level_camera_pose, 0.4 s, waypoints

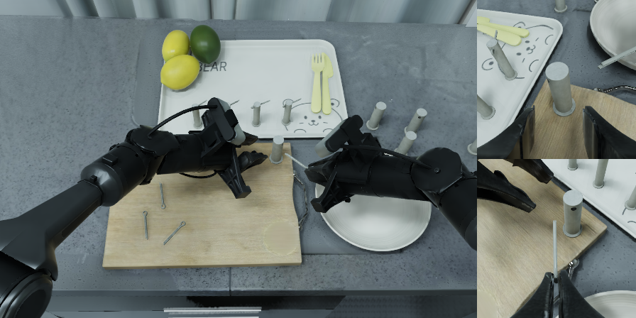R 120 618 341, -59 69 42, 64 7 76, 3. L 25 628 390, 74 55 38, 39 10 -91, 31. Camera 705, 0 86 51, 100 1 0
R530654335441569542564507576003 L506657348574555538539510409031

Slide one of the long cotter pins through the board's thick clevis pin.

R533657338447571546565499576000 L507658348577552536541502409032
